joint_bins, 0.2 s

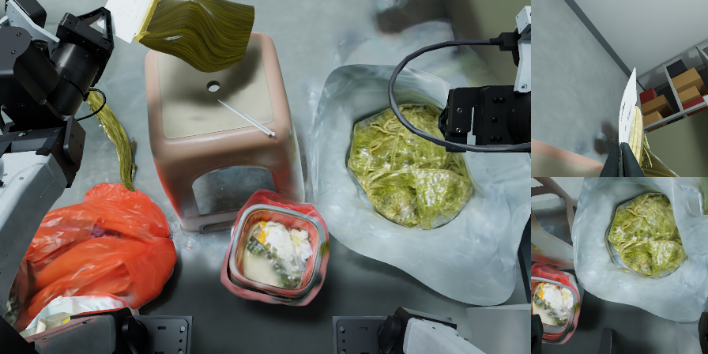R joints -13 77 99 -85 -5 -12, 272 -277 719, 45 -1 -89, 0 -100 1, 98. L joints 7 83 53 21 16 -53, 464 238 684, 97 -17 -15, 3 -58 81, 1. Camera 57 -13 1130, 33 1 -95, 0 -100 -1

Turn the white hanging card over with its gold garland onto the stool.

128 128 128 128 128 128 255 123 122 141 108 120 158 0
